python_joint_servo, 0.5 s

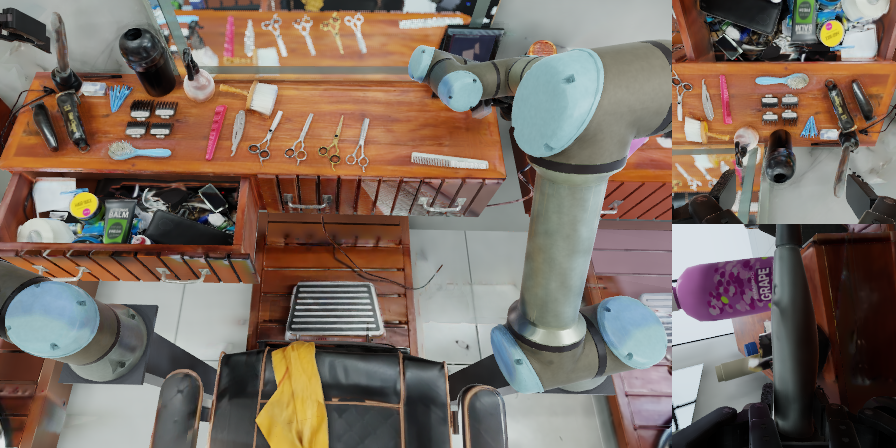R joints 103 -55 98 -109 -158 40, 589 -455 119, 4 -94 -35, 20 35 -91, 35. L joints 72 -126 112 -104 -82 -15, 382 521 423, 48 -1 -88, 1 100 0, 88. Camera -162 24 925, 44 -1 -90, 2 -100 2
right.servo_j([1.794, -0.952, 1.707, -1.898, -2.756, 0.697])
right.gripper.move(0.035)
left.servo_j([1.249, -2.193, 1.957, -1.823, -1.437, -0.264])
left.gripper.move(0.088)

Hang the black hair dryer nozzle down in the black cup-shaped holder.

right.servo_j([1.789, -0.928, 1.711, -1.929, -2.760, 0.688])
right.gripper.move(0.000)
